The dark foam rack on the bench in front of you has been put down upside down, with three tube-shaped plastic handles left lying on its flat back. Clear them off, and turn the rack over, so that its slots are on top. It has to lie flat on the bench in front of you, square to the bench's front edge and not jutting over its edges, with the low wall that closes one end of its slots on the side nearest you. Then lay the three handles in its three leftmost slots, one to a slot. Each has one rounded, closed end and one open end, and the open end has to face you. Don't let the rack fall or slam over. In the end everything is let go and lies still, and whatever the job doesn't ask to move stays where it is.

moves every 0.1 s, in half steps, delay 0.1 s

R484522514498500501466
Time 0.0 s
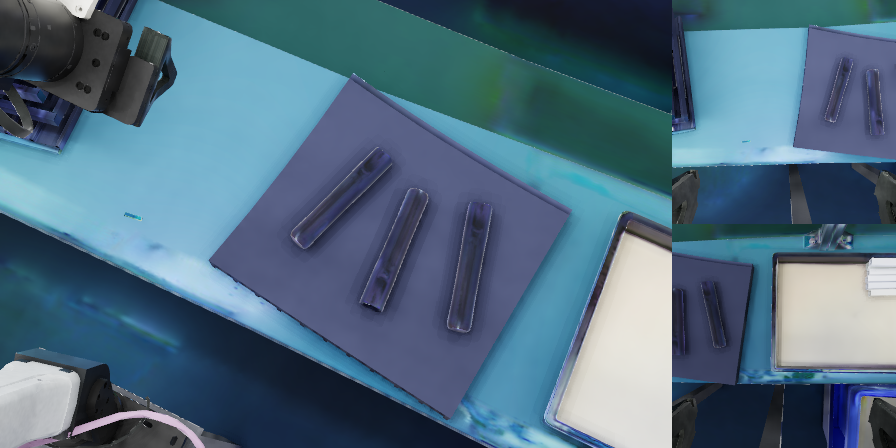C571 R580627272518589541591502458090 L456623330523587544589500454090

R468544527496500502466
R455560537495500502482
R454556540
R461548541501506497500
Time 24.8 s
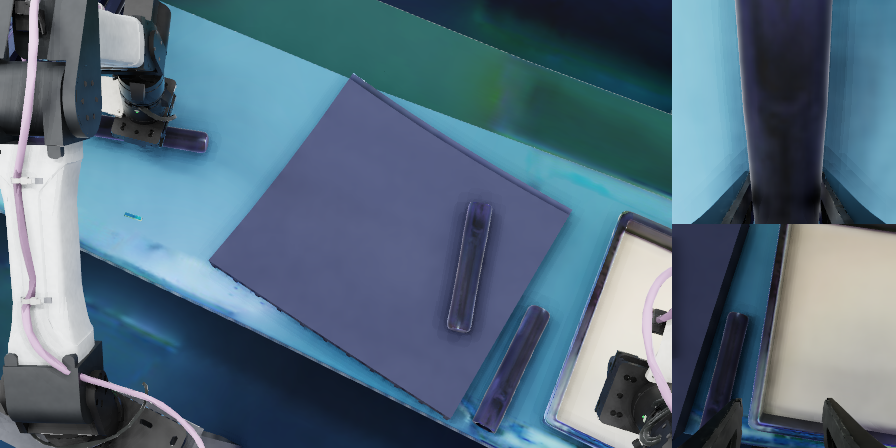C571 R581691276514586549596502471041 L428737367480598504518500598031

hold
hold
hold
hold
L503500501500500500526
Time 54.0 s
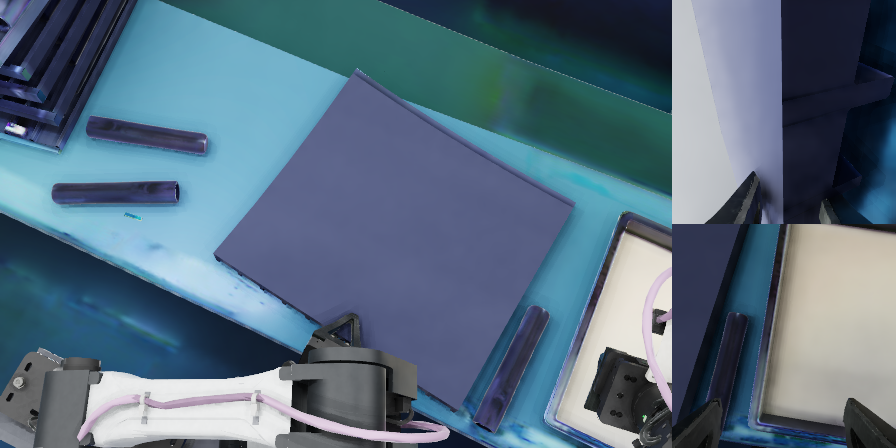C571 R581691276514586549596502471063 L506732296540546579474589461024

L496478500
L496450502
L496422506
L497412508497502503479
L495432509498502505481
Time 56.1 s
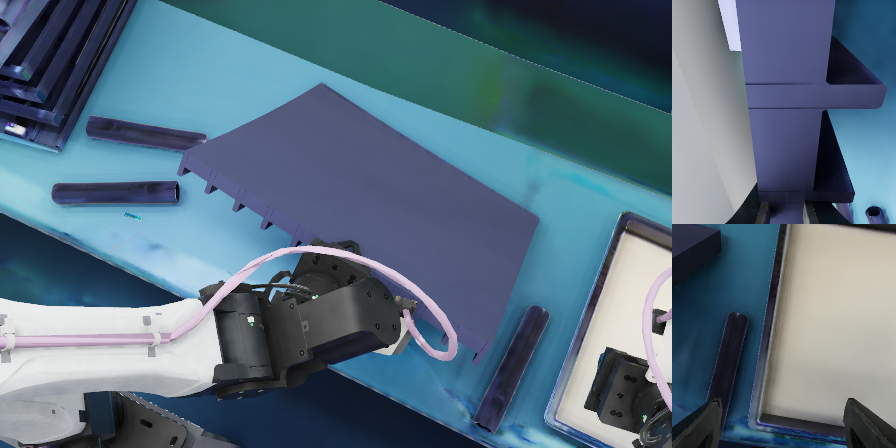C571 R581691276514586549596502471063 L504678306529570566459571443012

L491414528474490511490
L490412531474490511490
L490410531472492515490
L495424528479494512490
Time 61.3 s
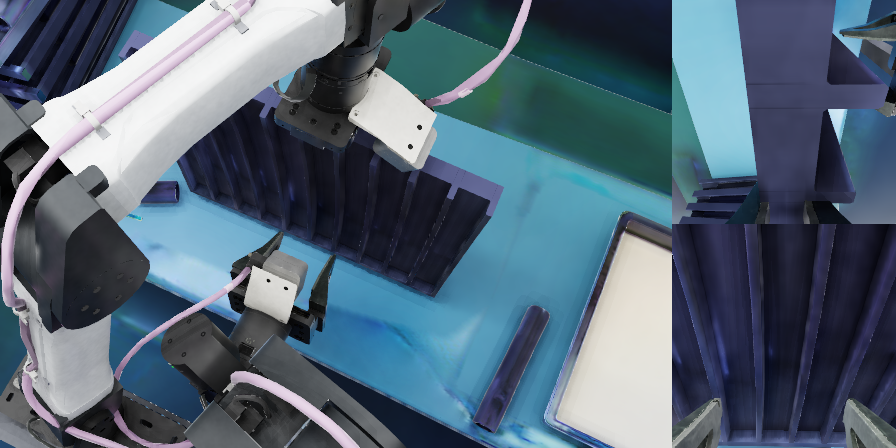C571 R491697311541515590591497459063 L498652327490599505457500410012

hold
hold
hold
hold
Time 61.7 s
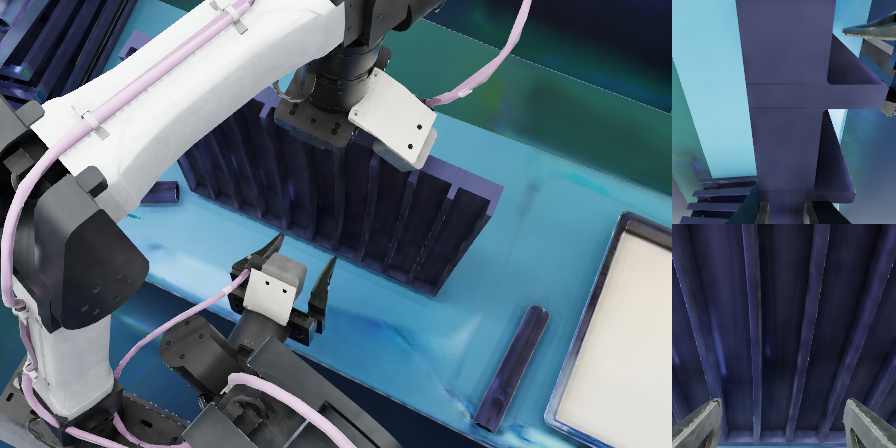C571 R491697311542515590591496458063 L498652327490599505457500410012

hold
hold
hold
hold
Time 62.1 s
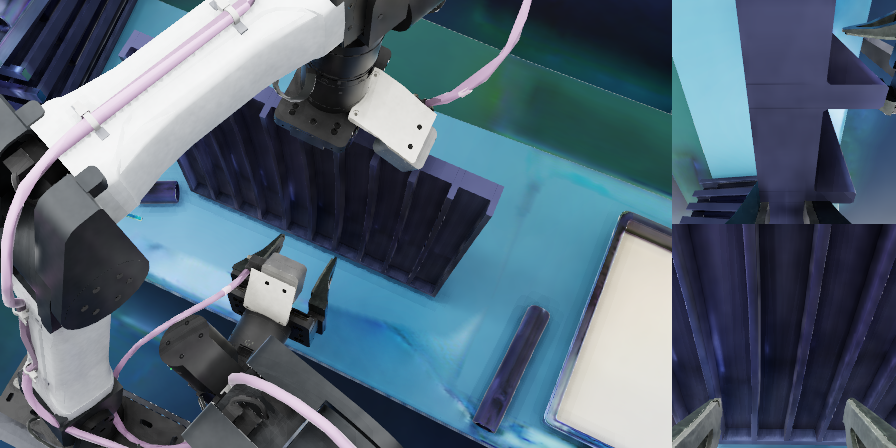C571 R491697311542515589591495458063 L498652327490599505457500410012

hold
R508496523504500509500
R515494539505500515500
R517490549506500519500
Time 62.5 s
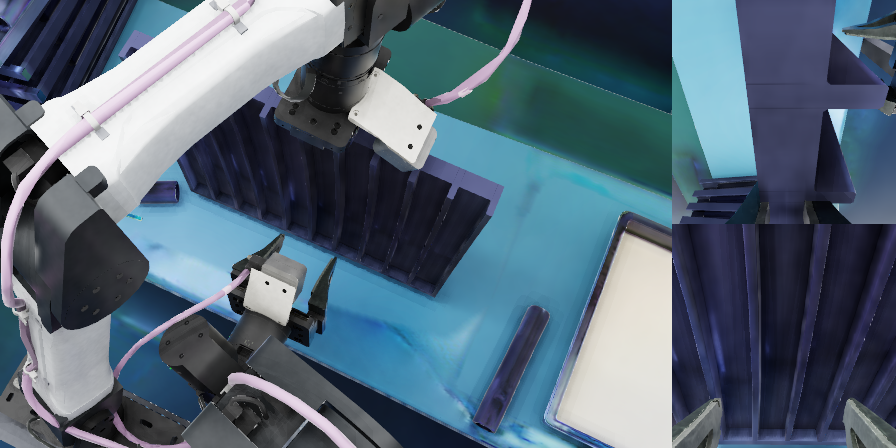C571 R491697312542515589591497458063 L498652327490599505457500410012

R517490549506500519500
R512494543505498515500
R506498537504496509500
R506500532503494507500
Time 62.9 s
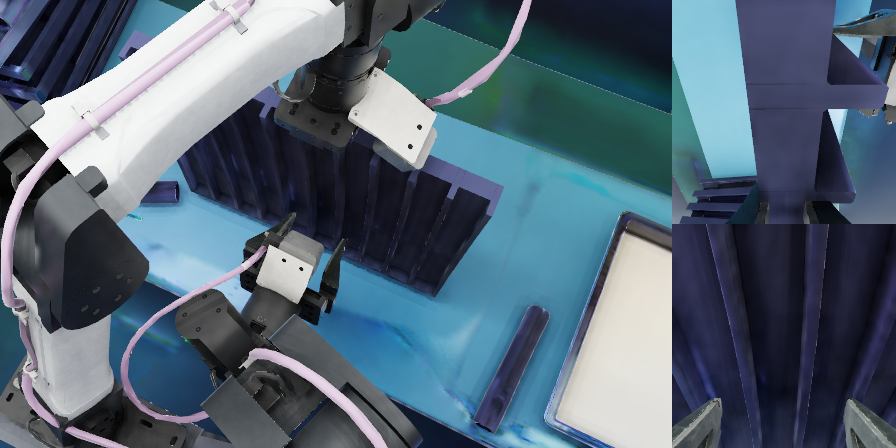C571 R494696318543516589590504456063 L498652327490599505457500410012

R509502529502496504500
R508498527
R506496528
R506498528
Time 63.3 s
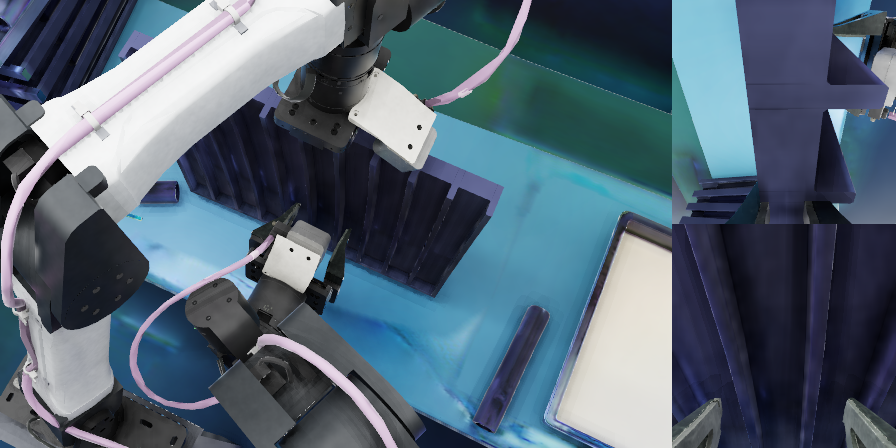C571 R496697321543516589590506456063 L498652327490599505457500410012

R506498524
R505498517
R502496514
R500496511
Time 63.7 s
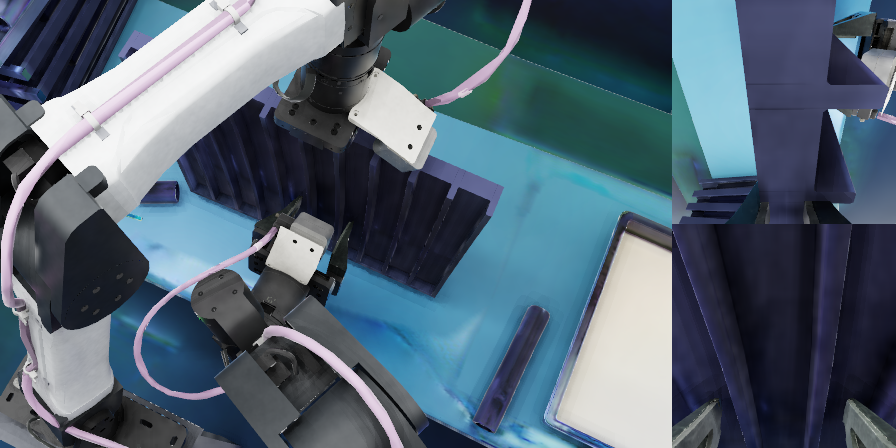C571 R496697323543516589590506456063 L498652327490599505457500410012

R502496510
R502496510
R502496510
R503498507
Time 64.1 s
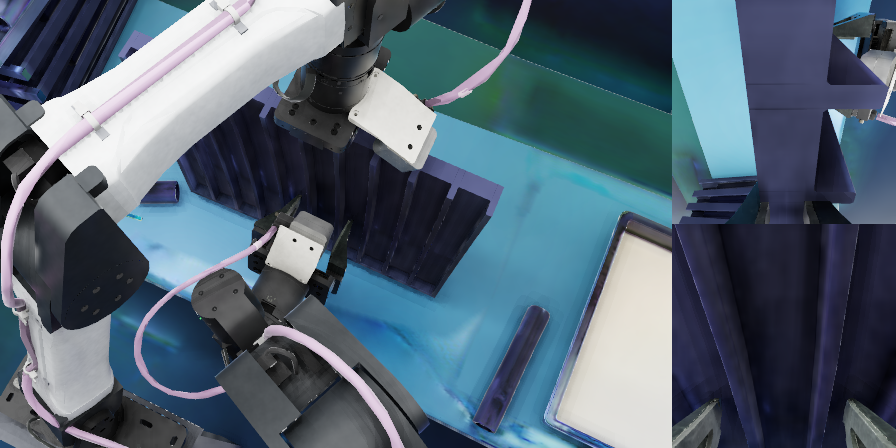C571 R496697323542516589590506457063 L498652327490599505457500410012

R502498505
hold
hold
hold
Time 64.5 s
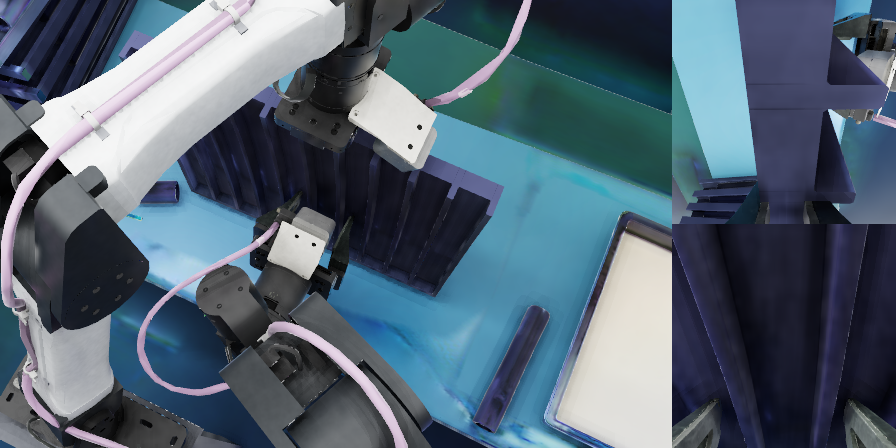C571 R496697324541516590590506458063 L498652327490599505457500410012

hold
hold
R502502499500500500460
R502502499500500500460
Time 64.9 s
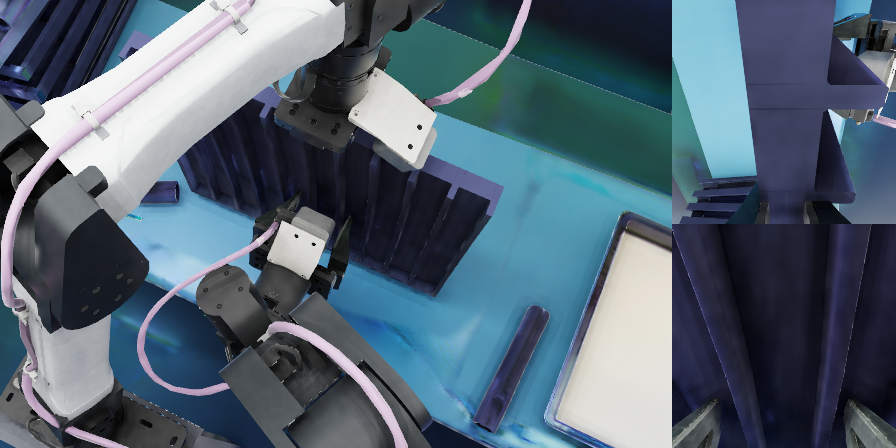C571 R496697324541516590590506458045 L498652327490599505457500410012

R502502499500500500479
R499502498498500501487
R499502498498500501487
R499502498498500501487
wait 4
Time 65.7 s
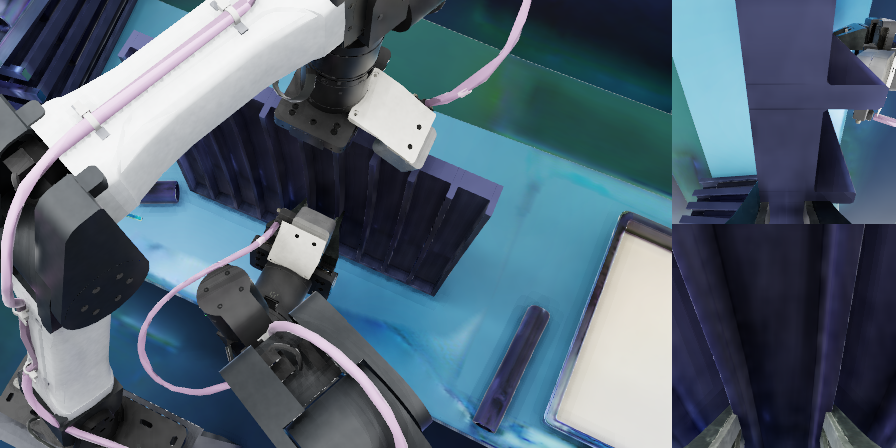C571 R496697324541516590590506458037 L498652327490599505458500409012

L500498500500500500540
L500498500500500500540
L497498497498500501535
R501490502 L495498494496500502507
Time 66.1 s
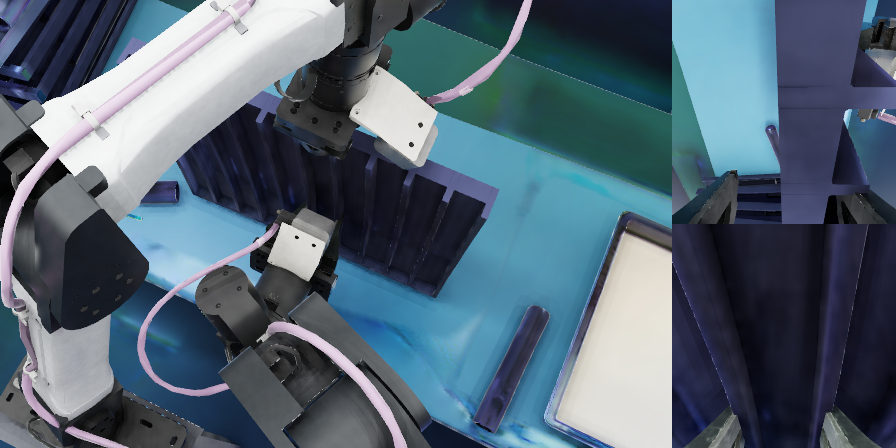C571 R497699324541519589591502458037 L497652327490599506458501409053

R500482504509502505490
R500482504509502505490
R500482504509502505490 L505500502
R502484504508502503490 L505500502
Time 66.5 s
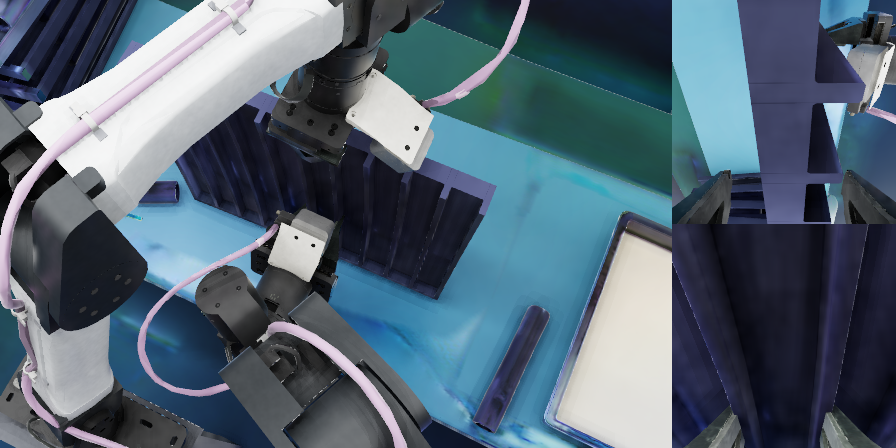C571 R496699324540518590591504458037 L497651326489599505458500409056

R501486502505502502490 L502476504510500493500
R503490501 L499450503521500488500
R503494501 L484430507532500484500
R503496501 L466422513539498480500
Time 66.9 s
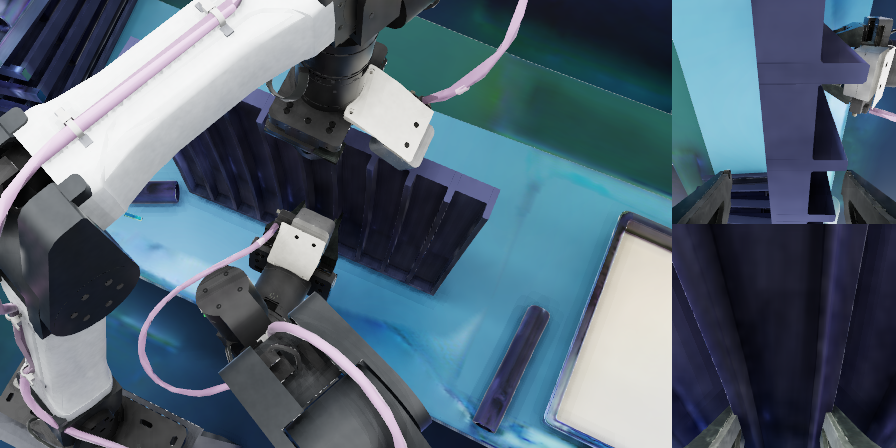C571 R496698324540517590591506458037 L496645326495599511458508410056

R510496498491502504490 L443450523527494486500
R515494495482500508490 L429480532514494492500
R519494494473500512490 L419504545504492494500
R508492499478498514490 L447516534
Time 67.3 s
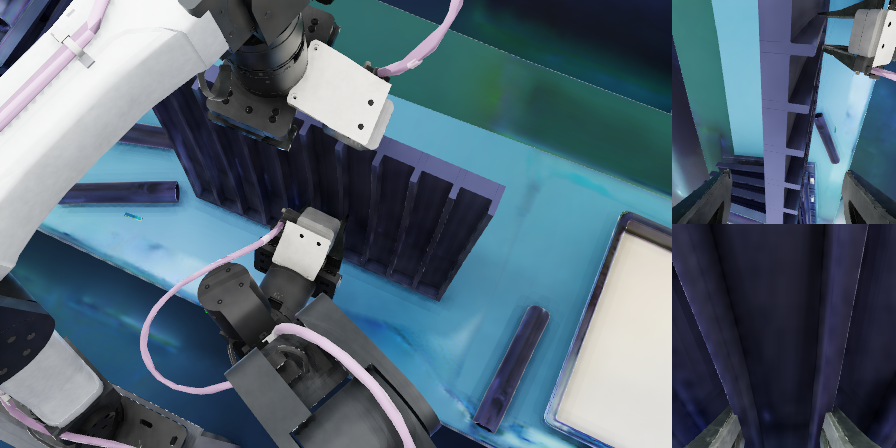C571 R499696323542522588590504456037 L484637328501598521464520409056

R505506496473496514490 L453514527499500494500
R505522491466496513490 L449512527499500492500
R510526489462496513490 L432514530498498490500
R508516492471496513490 L448512525499500494500
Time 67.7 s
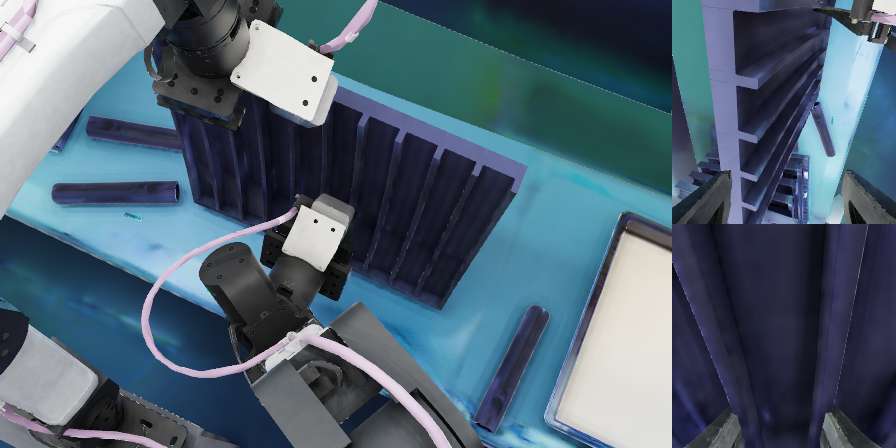C571 R502697323540537584590503456037 L472638333503598519469519407056

R505510496472498515490 L451514524500502491500
R501510497471496517490 L448516525498502490500
R504510498467498519490 L430518529497500488500
R500502500475498518490 L448514525499500492500
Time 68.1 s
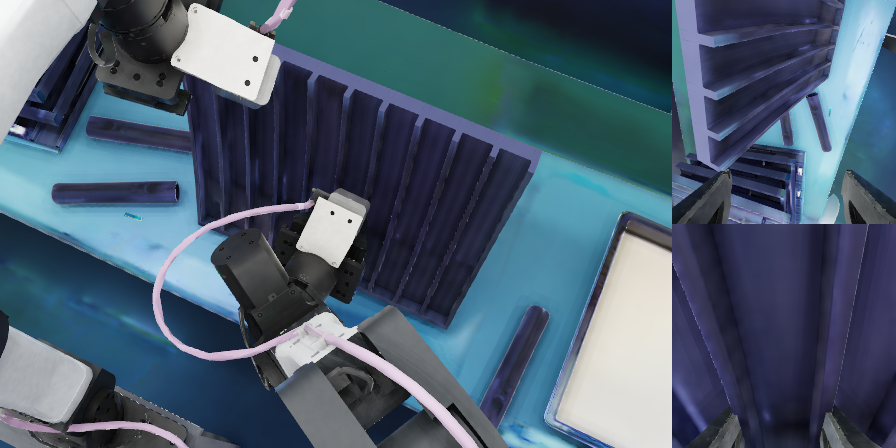C571 R504699322537549579590502456037 L463638335506598518473519406056

R499502503475498518490 L453514523500504491500
R498506501471498517490 L448514525500504491500
R501510502467498519490 L432516528498502490500
R498502501474498516490 L445514524499500492500
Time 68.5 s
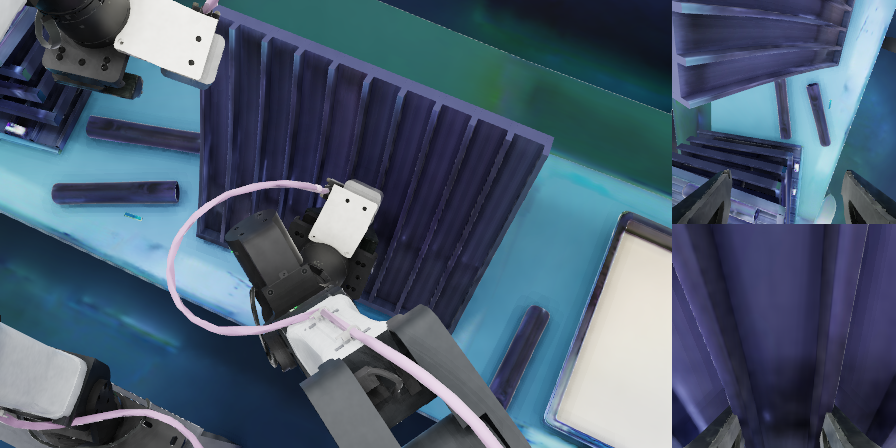C571 R506701323534561572590502456037 L452639339509598518476520405056

R499504498472498517490 L451518524496504491500
R497506497471498517490 L447520528495504489500
R498508501467498519490 L432522535495500489500
R497504499474500516490 L448520530496500491500
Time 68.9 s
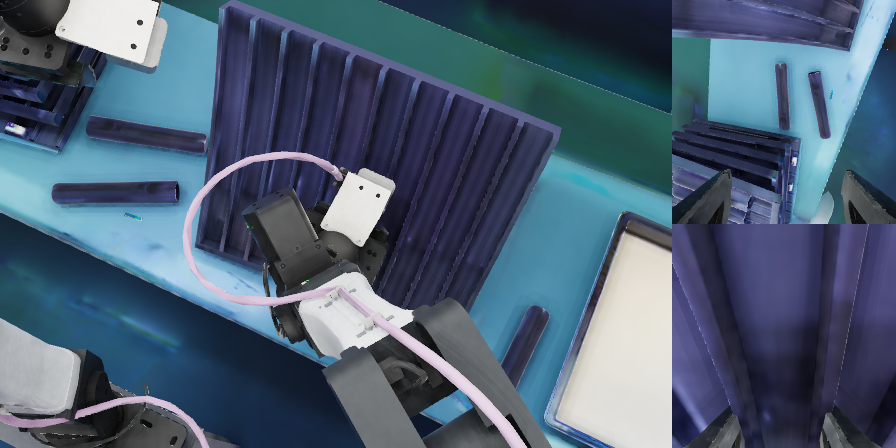C571 R508703323530571564590502456037 L441639342513598518480520404056

R498510496472498515490 L458534529494504492500
R499518492468498516490 L460548533493504490500
R500522496464498518490 L450562540491502489500
R503530497460498518490 L459580545492500492500
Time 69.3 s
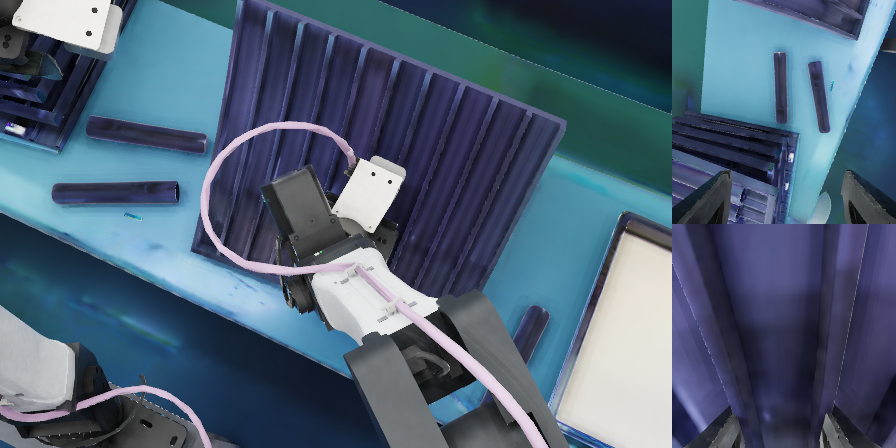C571 R509704325524580555589504455037 L433644345516598515482517403056

R502542490457498517490 L478590545493504494500
R501554482452496515490 L495600542493504494500
R498552470458494510490 L499580533494504496500
R498550470458494510490 L501586532494502496500
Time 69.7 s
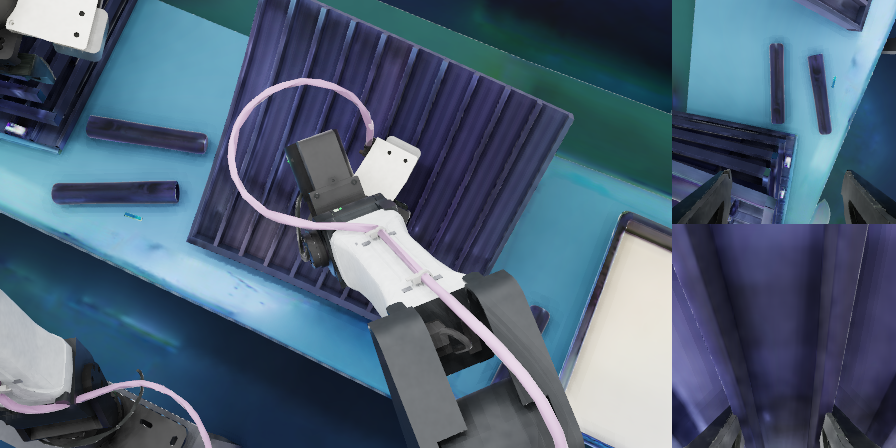C571 R511707327518588544588505453037 L429655350518598511482514403056

R499548472457494512490 L502590534495502498500
R500550480455494516490 L504606533492502497500
R499542478462494513490 L503590527492502497500
R500546470459494512490 L503590527492500497500
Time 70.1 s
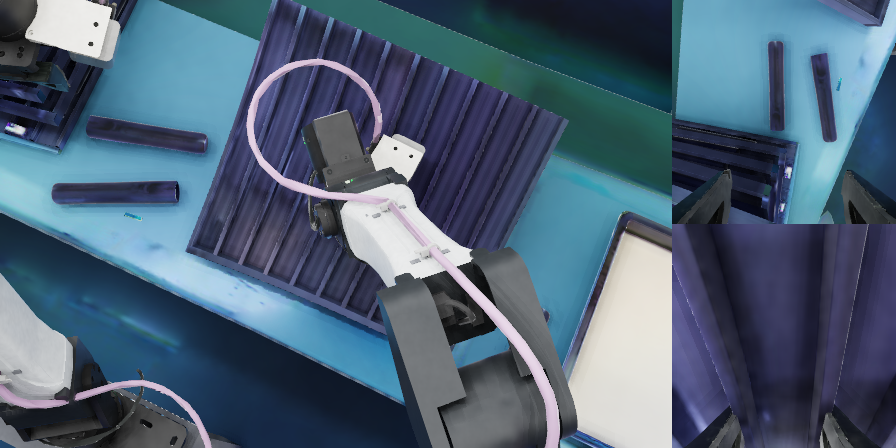C571 R512712328512594531588504453037 L429667354518598508482511402056

R495548465457494512490 L504590529495500498500
R493554470453494517490 L504606529492500497500
R495544469460494513490 L506592519490500498500
R497546464458496514490 L507594521490500498500
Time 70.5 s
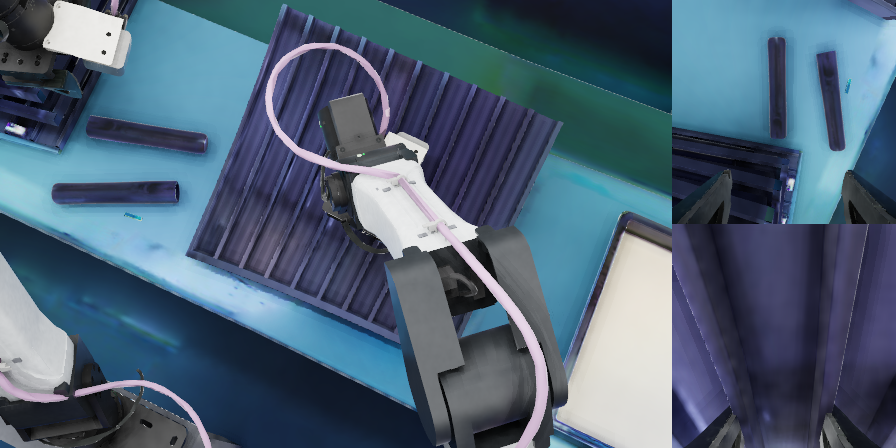C571 R513716329507598521589503454037 L428677357518598506482509402056

R495548459456494513490 L508594523492500497500
R492554462451494517490 L507608525490500498500
R493548459458494514490 L507592516490500498500
R494546452454496514490 L510590517490500498500
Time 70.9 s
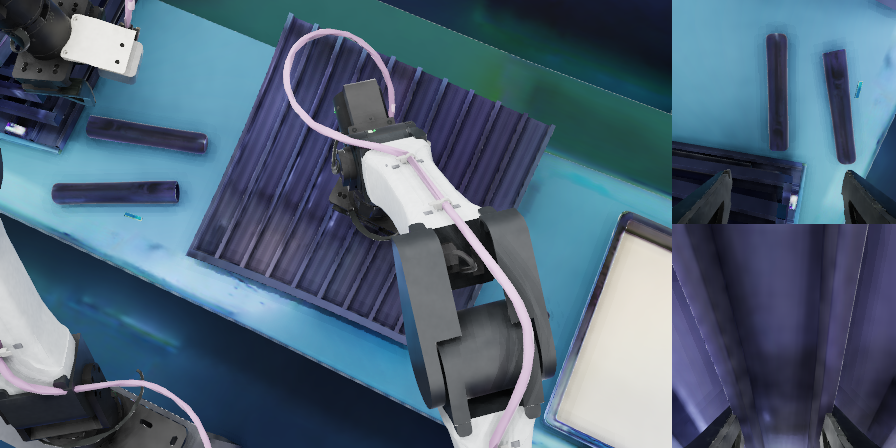C571 R513723331501600509589503455037 L428689361519598502482506402056

R492546447452496515490 L509590520493498499500
R489548455451496517490 L509600525491498500500
R492542447455496516490 L507586521493498499500
R494528442461496511490 L505572522
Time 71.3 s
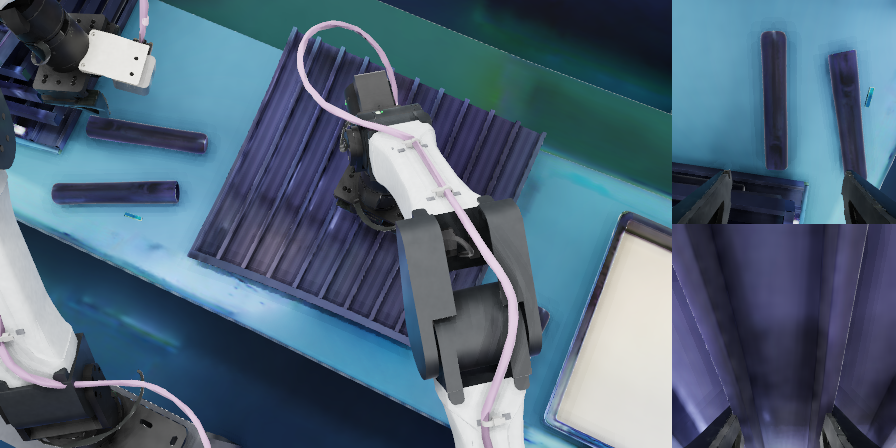C571 R513727332497600499589502455037 L429700363520598498482502402056

R493520440466496508490 L504560520497498499500
R493516440470496507490 L504560518
R493516444472498506490 L506560513493498499500
R491514451475498507490 L507556506493498499500
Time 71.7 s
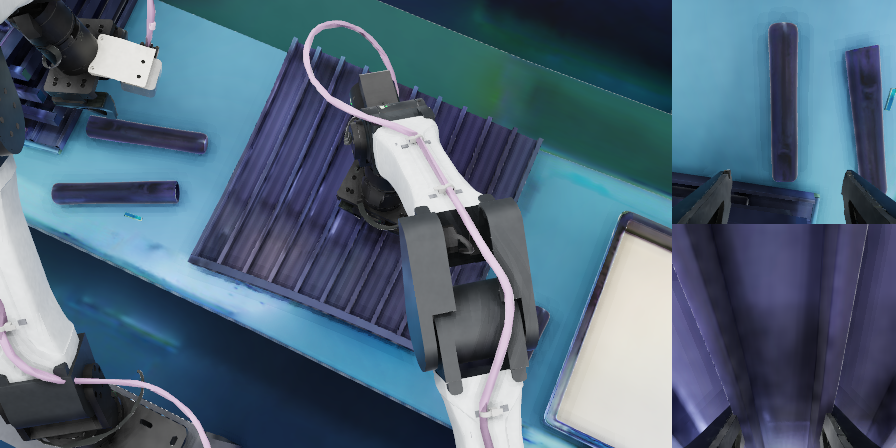C571 R513728330496600495590501456037 L428705366520598499482502402056

R492512453476500506490 L509550505493498499500
R493510455478500505490 L509544500493500499500
R496504462481500502490 L509544500493500499500
R499500474487500501490 L509546500493500499500
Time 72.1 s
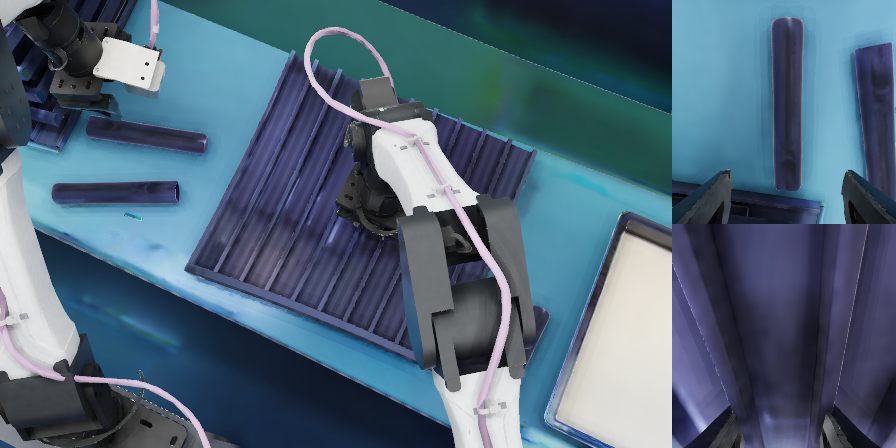C571 R512730326493599488590501456037 L428708368520598498482501402056

R502498484493500499490 L508546499493500499500
R500498491 L507542497493500499500
R502498495 L508536494
L508530494
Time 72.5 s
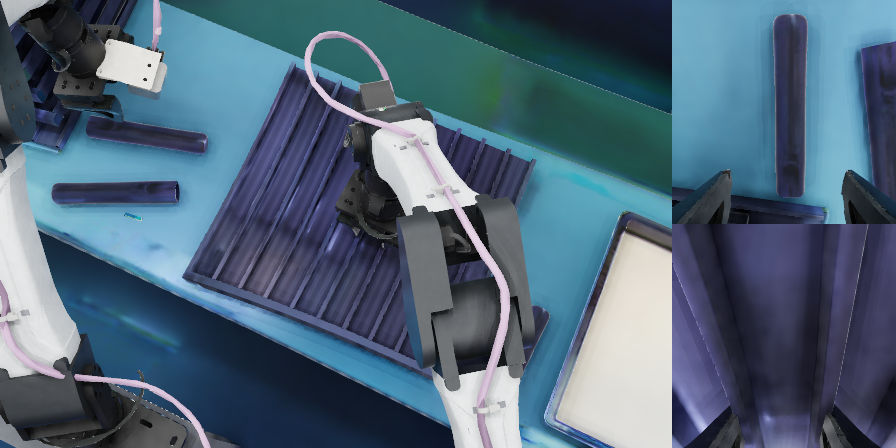C571 R512730325493599485590500456037 L428711368520598497482501402056

L508528494
L508528494
L509530491
L507526490
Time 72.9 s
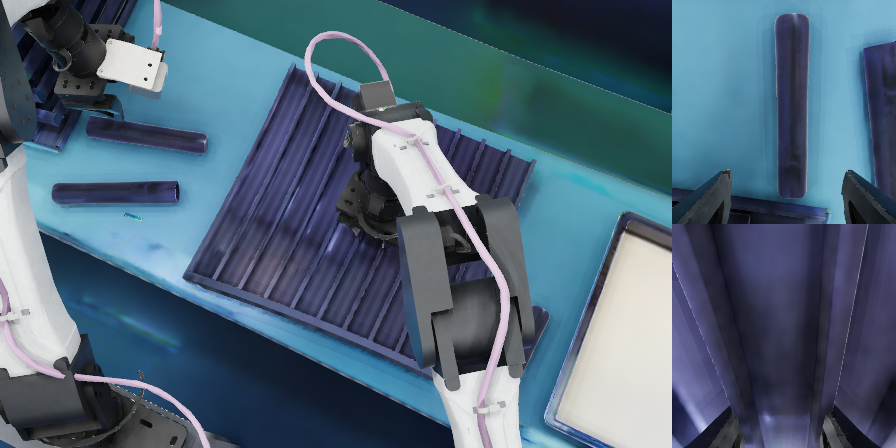C571 R512730324493599485590499456037 L428712368520598496482500402056

L504516494
R499496503 L501506497
R498496505
R498496505
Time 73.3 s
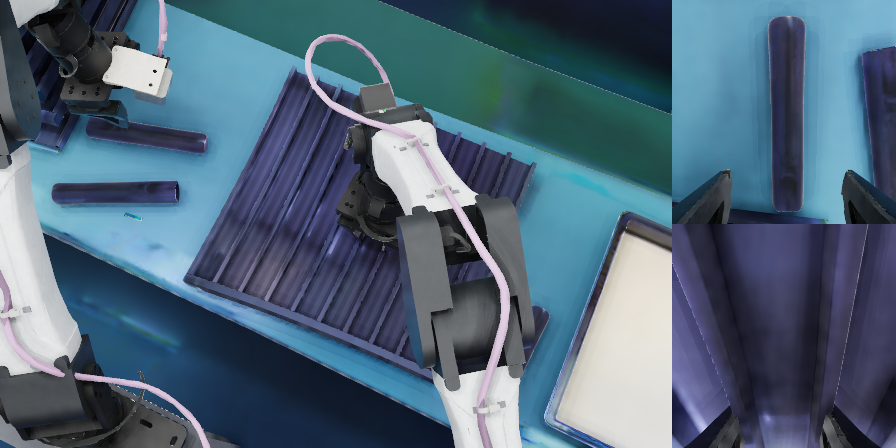C571 R512730324493598484590499456037 L429714368520598495482499402056

R500496504 L500502496
R500496504 L500502496
R500496504 L500502496
R499494507 L500502496
R499494507 L500502496
R500494504 L500502496
R501494506 L500502496
R500494504
R500494504
R500494504
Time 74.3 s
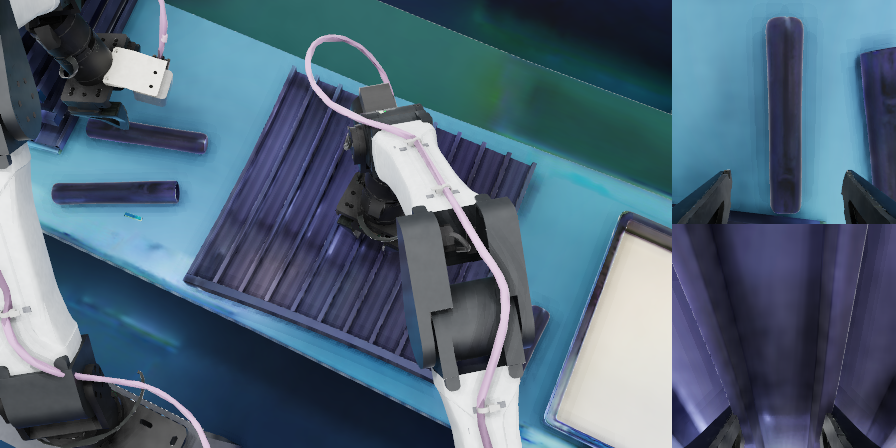C571 R512730324493599484590499456037 L429714367520598494482498402056

R500494504
R500496504
R500496504
R500496504
R500496504
R501498508501502502490
R503502512501504502490
R502504514
R504514509498506501490
R506526499496506500490
R509536490491506500490
